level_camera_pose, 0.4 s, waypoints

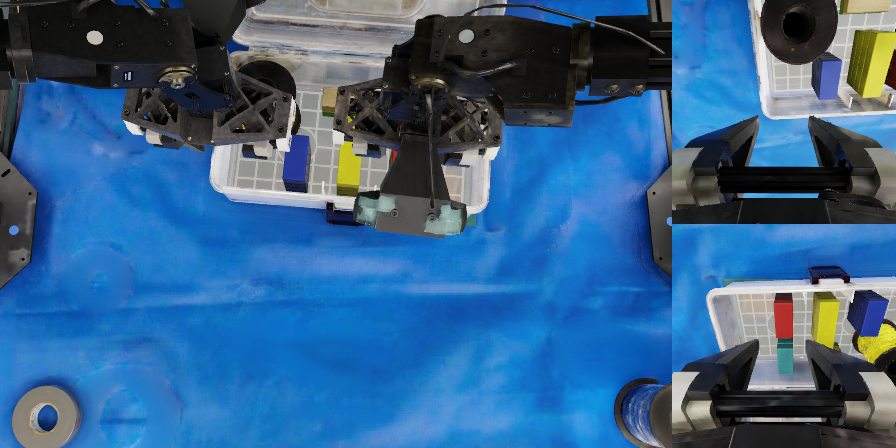R 75 639 218, 2 100 0, -99 2 12, 47. L -115 638 224, 3 100 0, 99 -3 -13, 46. Camera 787, 0 98 21, 100 0 0
R519660304502600500401502512047 L471660306503600500599497487046

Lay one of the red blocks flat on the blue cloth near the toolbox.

R518660304501600500401501511046 L471657307500600500600500493046
